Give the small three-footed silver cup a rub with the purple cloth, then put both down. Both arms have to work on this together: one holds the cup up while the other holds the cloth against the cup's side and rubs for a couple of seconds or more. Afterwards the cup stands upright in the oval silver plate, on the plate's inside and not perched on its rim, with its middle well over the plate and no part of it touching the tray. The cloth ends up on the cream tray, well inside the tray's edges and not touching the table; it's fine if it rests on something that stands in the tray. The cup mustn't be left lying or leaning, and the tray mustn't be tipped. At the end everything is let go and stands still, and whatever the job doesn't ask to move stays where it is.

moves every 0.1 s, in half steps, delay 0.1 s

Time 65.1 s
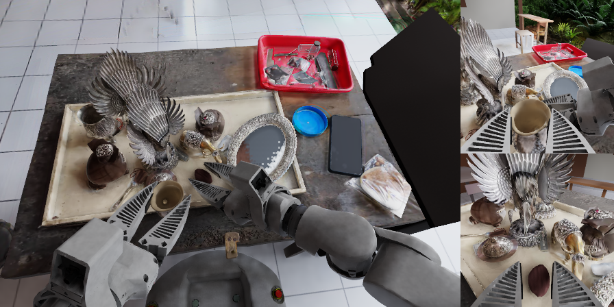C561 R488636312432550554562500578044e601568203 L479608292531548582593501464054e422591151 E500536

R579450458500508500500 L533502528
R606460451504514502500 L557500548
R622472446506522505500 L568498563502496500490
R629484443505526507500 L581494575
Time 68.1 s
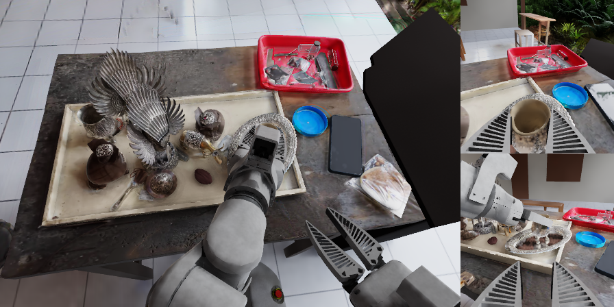C561 R548621284455534583588499548044e636548159 L527623334527548584595501468057e454579193 E500536

L500500500500500500522
hold
hold
hold
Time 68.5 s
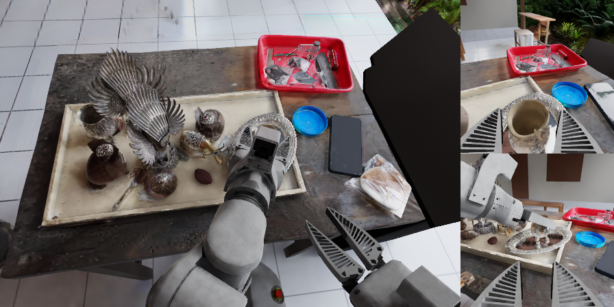C561 R548621284455534583588499548044e636548159 L527623334527548583595501468082e454579193 E500536

hold
L495490485
L491480473
L479470452
L472458439
L476458437
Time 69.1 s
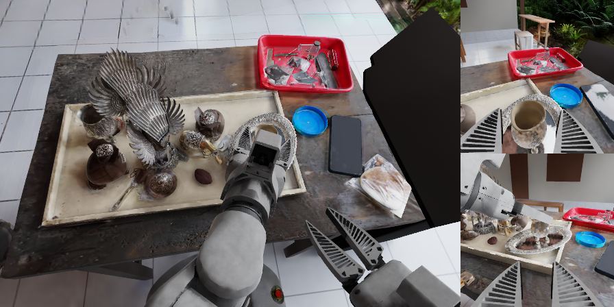C561 R548621284455534583588499548044e636548159 L525617328527547584595502468082e452583189 E500536

L478460441
L483468452
L486474462
L492488481
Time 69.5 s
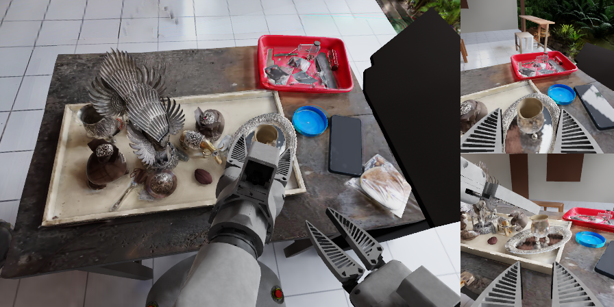C561 R548621284455534583588499548044e636548159 L522609318527547584595502468082e450587182 E500536

L497500494
L498504498
L498504498
hold
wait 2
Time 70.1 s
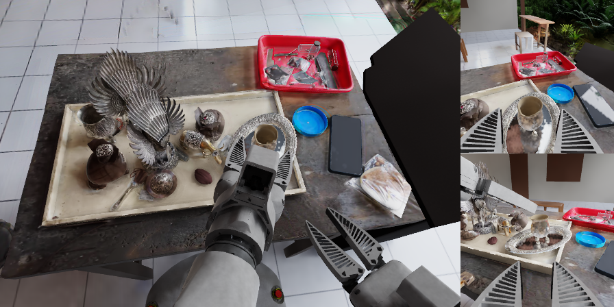C561 R548621284455534583588499548044e636548159 L521607316527548584595502468082e450588181 E500536

hold
hold
hold
hold
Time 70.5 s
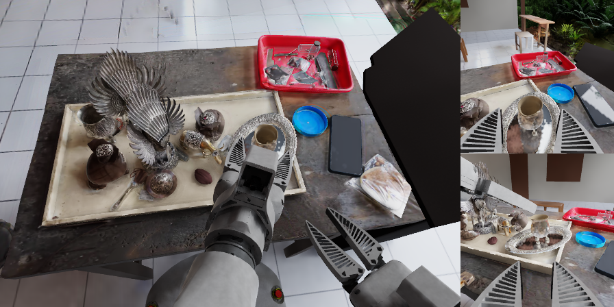C561 R548621284455534583588499548044e636548159 L521608316527548584595501468082e450588181 E500536

hold
hold
hold
hold
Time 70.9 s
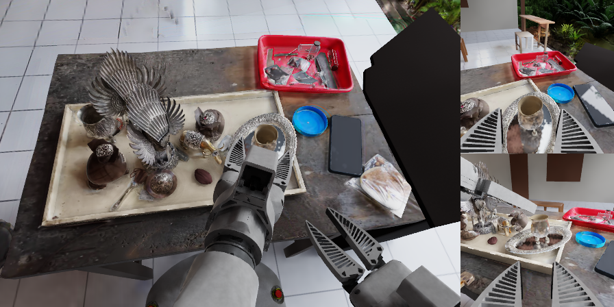C561 R548621284455534583588499548044e636548159 L521608316527548584595501468082e450588181 E500536

hold
hold
hold
hold
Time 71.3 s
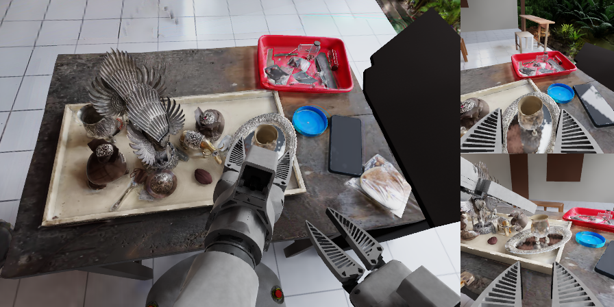C561 R548621284455534583588499548044e636548159 L521608316527548584595501468082e450588181 E500536

done
